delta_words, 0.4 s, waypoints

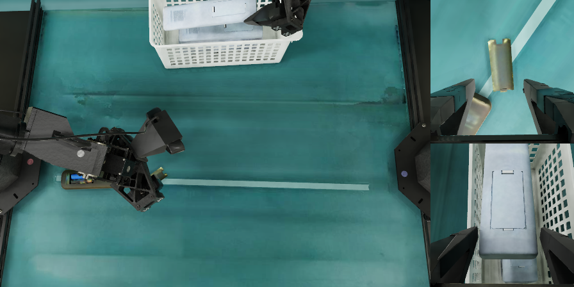R 61 621 432, -74 67 4, -3 -9 100, 49. L -135 748 143, 22 97 8, 54 -5 -84, 39. Camera 809, 0 96 26, 100 0 0

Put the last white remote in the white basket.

R right 9 down 38 away 30 tipnear 6 ccw 1 tipright 1 close 16 L left 1 down 18 tipaway 1 ccw 2 tipleft 3 open 1
